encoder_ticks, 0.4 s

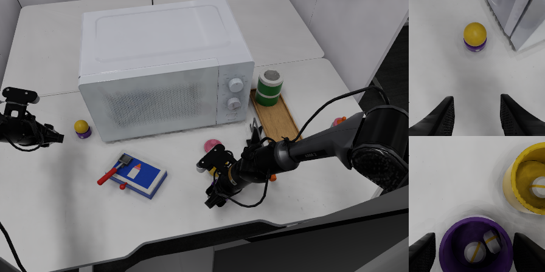R joints 47 97 -39 -21 16 29, 231 -82 36, 28 22 -94, 60 -80 -1, 67. L joints 12 99 -65 -30 40 59, 407 337 150, 48 -21 -85, -40 -92 0, 39. Camera -142 37 796, 58 -12 -80, -19 -98 0
2578,3151,1601,1809,2235,2382,67,2186,3174,1310,1707,2498,2714,39

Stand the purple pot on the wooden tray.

2577,3151,1603,1809,2233,2382,52,2186,3174,1310,1707,2498,2714,40
